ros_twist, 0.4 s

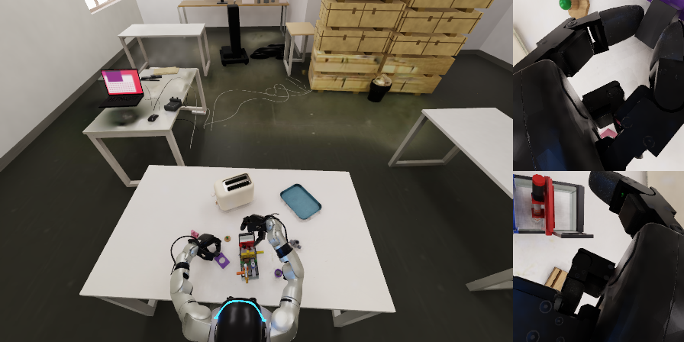R 337 3 199, -53 47 -71, 77 61 -18, 88, tips -3 30 132, -4 135 128, -40 44 61. L 326 173 13, -30 -40 -87, -82 57 2, 17, tips -2 -74 129, -2 -96 131, -41 -42 56. Camera -64 -54 1088, 67 3 -74, 4 -100 0

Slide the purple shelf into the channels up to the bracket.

right_twist: {linear: {x: 0.001, y: -0.147, z: -0.096}, angular: {x: 0.06, y: 0.05, z: -0.25}}
right_gripper: {position: 0.094}
right_thumb: {thumb_x: 0.000, thumb_y: 0.000, thumb_z: 0.000}
right_index: {index_x: 0.000, index_y: 0.000, index_z: 0.000}
right_middle: {middle_x: 0.000, middle_y: 0.000, middle_z: 0.000}
left_twist: {linear: {x: 0.009, y: -0.003, z: 0.023}, angular: {x: 0.00, y: -0.01, z: 0.25}}
left_gripper: {position: 0.000}
left_thumb: {thumb_x: 0.000, thumb_y: 0.000, thumb_z: 0.000}
left_index: {index_x: 0.000, index_y: 0.000, index_z: 0.000}
left_middle: {middle_x: 0.000, middle_y: 0.000, middle_z: 0.000}
